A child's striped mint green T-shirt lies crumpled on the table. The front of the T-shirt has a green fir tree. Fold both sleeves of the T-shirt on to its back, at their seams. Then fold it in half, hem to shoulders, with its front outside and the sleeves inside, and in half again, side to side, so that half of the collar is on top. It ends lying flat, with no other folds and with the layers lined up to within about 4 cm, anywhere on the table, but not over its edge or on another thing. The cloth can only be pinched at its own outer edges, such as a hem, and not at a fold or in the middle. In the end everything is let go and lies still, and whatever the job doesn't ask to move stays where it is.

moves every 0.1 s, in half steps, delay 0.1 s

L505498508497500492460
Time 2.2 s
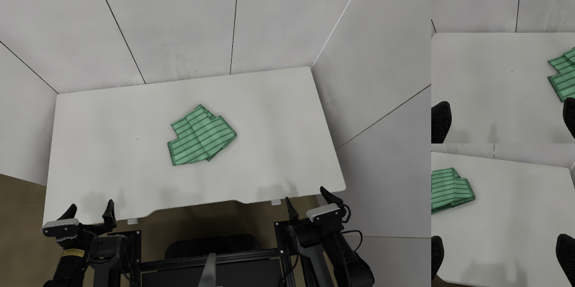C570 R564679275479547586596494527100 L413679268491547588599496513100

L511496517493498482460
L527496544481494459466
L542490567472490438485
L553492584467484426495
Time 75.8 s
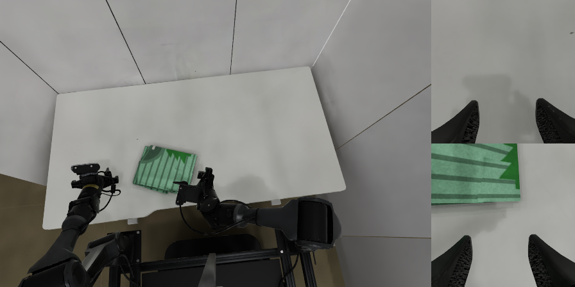C570 R492714296477581554528452583049 L393721302476572565597518517050

R641472553464530528500
R629474549468530530500
R619474546472530530500
R598478538480528525500
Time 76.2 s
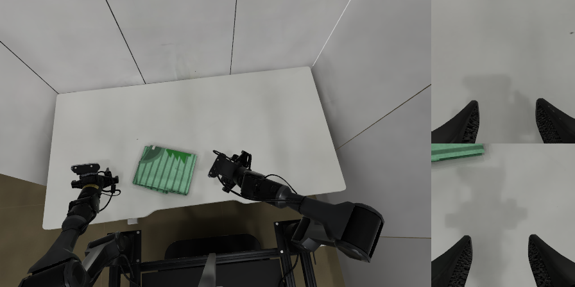C570 R516710306475587542551475582049 L393721302476572565597518517050

R580480531489524519500
R555486524495518512500
R537490514500512506500
R522496505500506502500
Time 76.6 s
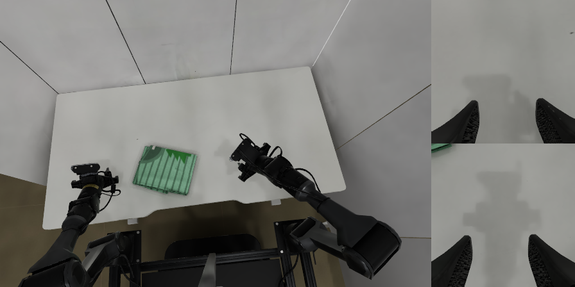C570 R526707311473588540562484577049 L393721302476572565597518517050

R512498501
R506500500
R504500500
hold
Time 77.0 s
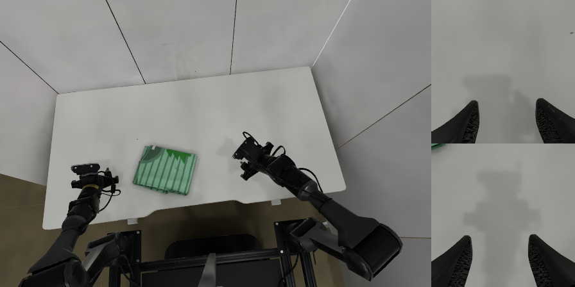C570 R527707311474588540563484576049 L393721302476572565597518517050

hold
hold
hold
hold
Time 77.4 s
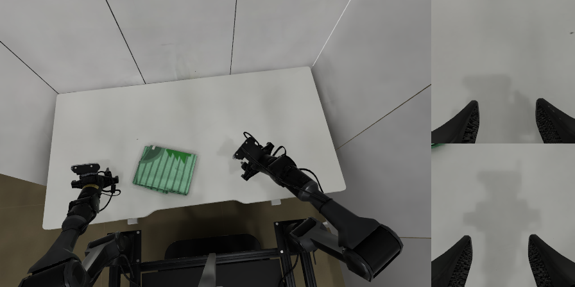C570 R528707311474588540563484576049 L393721302476572565597518517050

hold
hold
hold
hold
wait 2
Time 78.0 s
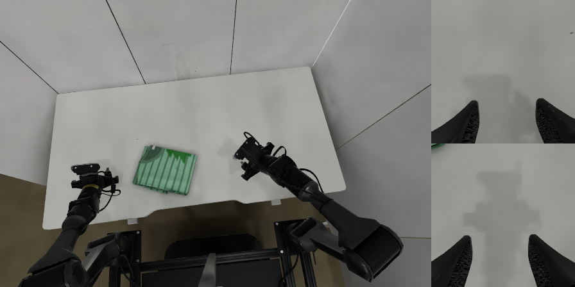C570 R528707311474587541563484576049 L393721302476572565597518517050

hold
hold
hold
hold
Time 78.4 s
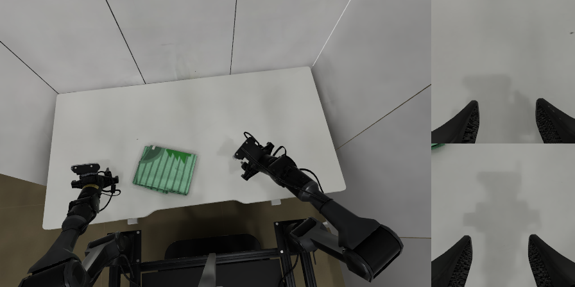C570 R528707311474587541563484576049 L393721302476572565597518517050

hold
hold
hold
hold
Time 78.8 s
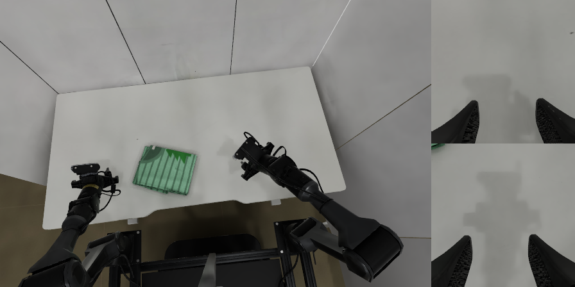C570 R528707311474587541563484576049 L393721302476572565597518516050

done
